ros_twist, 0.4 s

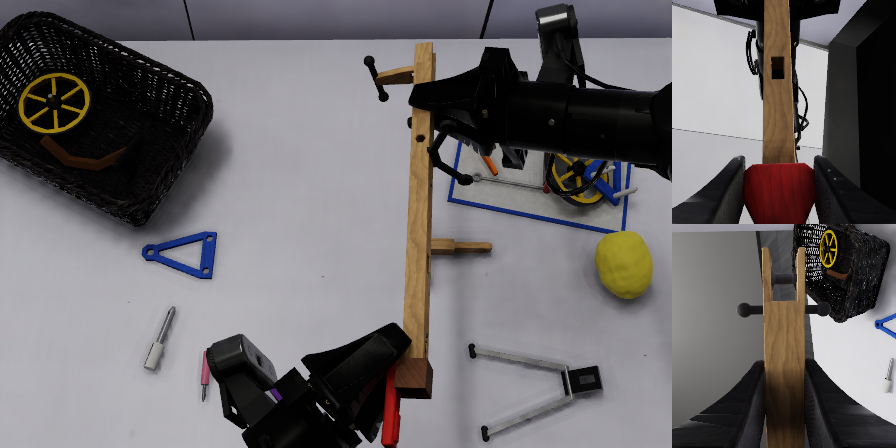R 418 -63 312, 31 90 -32, -11 -30 -95, 18. L 189 -28 327, 62 -76 16, 9 27 96, 35. Camera 28 14 931, 40 0 -92, 1 -100 0

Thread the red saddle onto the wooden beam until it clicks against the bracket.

right_twist: {linear: {x: -0.001, y: 0.002, z: 0.000}, angular: {x: 0.00, y: 0.00, z: 0.00}}
right_gripper: {position: 0.000}
left_twist: {linear: {x: -0.002, y: 0.001, z: 0.001}, angular: {x: 0.00, y: 0.00, z: 0.00}}
left_gripper: {position: 0.000}
